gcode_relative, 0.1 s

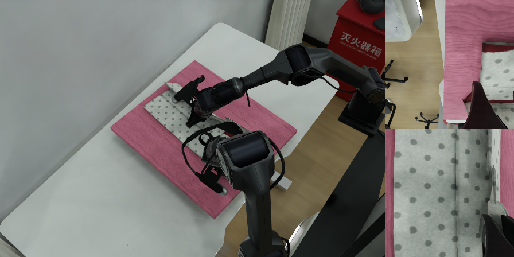R 413 -24 150, 35 -32 -88, -13 -95 30, 12. L 221 76 132, -4 -41 -91, 100 -7 -2, 36. Camera -43 617 1222, 34 -44 -83, -80 -60 -1

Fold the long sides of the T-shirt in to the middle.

T1 G91 G1 X0.3 Y0.8 Z-0.4 A0.1 B0.3 C0.2 S32.1
T2 G91 G1 X0.4 Y-0.6 Z0.7 A0.1 B-0.1 C-0.2 S36.7
